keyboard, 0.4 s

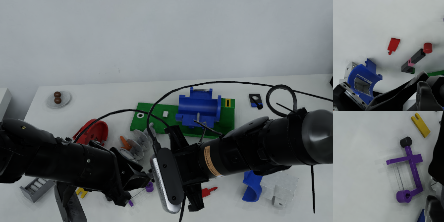R -41 453 276, -69 69 23, -25 -53 81, 11. L -74 437 262, 62 75 23, -50 15 85, 22. Camera 547, -4 72 69, 100 5 0

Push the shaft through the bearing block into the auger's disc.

R> z14 L> r1 w1 i1 e1 x22
